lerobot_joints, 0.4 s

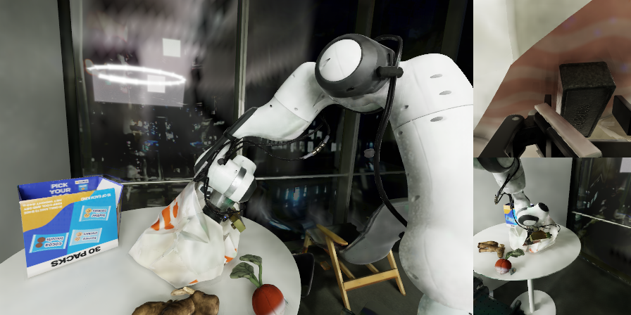R joints -16 25 22 -122 48 154 -95, 614 111 38, 23 48 -85, -83 55 9, 66. Camera 1 459 452, 75 -65 -15, -65 -76 5
{"j1.pos": -15.7, "j2.pos": 24.6, "j3.pos": 21.5, "j4.pos": -121.9, "j5.pos": 47.9, "j6.pos": 153.5, "j7.pos": -94.6, "grip.pos": 76}

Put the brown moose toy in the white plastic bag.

{"j1.pos": -22.4, "j2.pos": 21.9, "j3.pos": 28.2, "j4.pos": -123.6, "j5.pos": 52.2, "j6.pos": 161.1, "j7.pos": -124.8, "grip.pos": 75}
